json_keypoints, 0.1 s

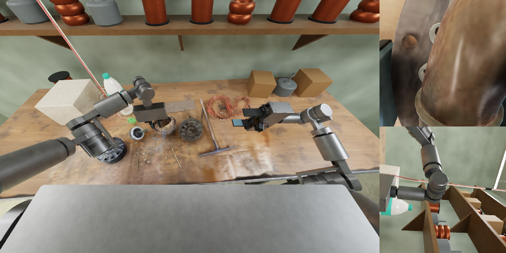R 367 -188 274, -12 98 16, -16 -18 97, 68. L 497 203 55, -1 0 -100, 17 -99 0, 35. Base. Head 0 54. Camera 77 1 633, 58 1 -82, 0 -100 -1
{"right": {"points": [381.6, -305.2, 255.2, 374.2, -179.8, 231.8, 360.6, -195.4, 316.9]}, "left": {"points": [497.7, 202.7, 174.9, 501.6, 175.9, 54.8, 492.2, 230.3, 55.1]}, "base": [0.0, 0.0, 0.000], "head": [0.000, 0.949]}

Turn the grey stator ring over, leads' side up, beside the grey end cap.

{"right": {"points": [381.8, -305.5, 255.1, 374.3, -180.1, 231.8, 360.8, -195.7, 316.9]}, "left": {"points": [498.2, 203.4, 165.4, 499.5, 194.2, 45.4, 495.9, 213.8, 45.5]}, "head": [0.000, 0.948]}
